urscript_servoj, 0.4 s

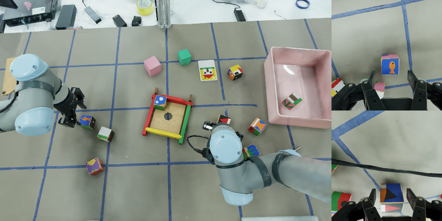R joints 103 -72 142 -186 -108 -147, 439 -213 31, 46 -20 -87, 41 91 0, 65. L joints -79 -99 -120 -50 90 -69, 489 329 90, 0 0 -100, 99 -17 0, 65. Camera 177 -20 801, 41 3 -91, -2 -100 -4
servoj([1.8040, -1.2522, 2.4733, -3.2446, -1.8859, -2.5592]) # right
rq_move(67) # right
servoj([-1.3866, -1.7356, -2.0899, -0.8746, 1.5667, -1.2125]) # left
rq_move(65) # left

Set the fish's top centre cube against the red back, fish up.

servoj([1.8044, -1.2535, 2.4737, -3.2435, -1.8863, -2.5588]) # right
rq_move(182) # right
rq_move(66) # left
